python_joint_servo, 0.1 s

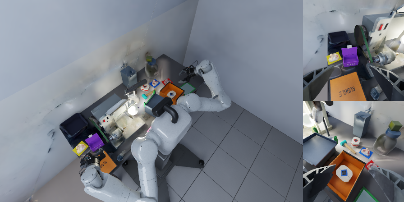R joints -148 -42 167 -100 29 21 79, 258 -505 259, 62 40 -67, 59 -81 6, 79. L joints 140 -59 -161 -127 -28 48 -65, 266 410 254, 72 -29 -62, -35 -94 4, 79. Camera -181 348 1260, 38 -41 -83, -72 -69 1
right.servo_j([-2.588, -0.727, 2.911, -1.744, 0.506, 0.366, 1.386])
right.gripper.move(0.079)
left.servo_j([2.435, -1.035, -2.818, -2.224, -0.484, 0.830, -1.132])
left.gripper.move(0.079)

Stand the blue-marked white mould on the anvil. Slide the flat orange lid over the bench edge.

right.servo_j([-2.703, -0.582, 2.818, -1.759, 0.412, 0.207, 1.351])
left.servo_j([2.366, -1.014, -2.617, -2.149, -0.443, 0.846, -0.995])
